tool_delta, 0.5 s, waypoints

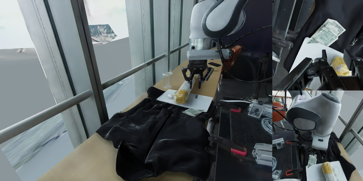R 264 270 585, -1 100 -3, -99 -1 17, 36. Camera 404, -3 42 91, 100 8 0

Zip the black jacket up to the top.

R485561562501497528494
